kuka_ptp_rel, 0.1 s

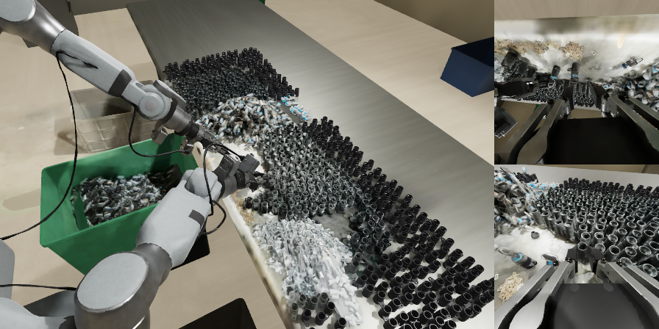R joints 22 75 -77 68 109 -9 31, 766 66 36, 77 28 -57, 34 -94 0, 20. L joints -61 -61 120 -90 24 -5 20, 685 185 77, 66 -12 -74, 1 99 -16, 27. Camera 447 -501 765, 29 63 -72, 91 -42 0

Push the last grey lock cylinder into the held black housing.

R: PTP_REL {A1 0.73, A2 -0.30, A3 0.35, A4 0.69, A5 0.35, A6 -0.73, A7 0.43}
R: GRIP(0.0)
L: PTP_REL {A1 0.06, A2 2.07, A3 0.08, A4 2.42, A5 -0.87, A6 -4.26, A7 -2.89}
L: GRIP(26.0)
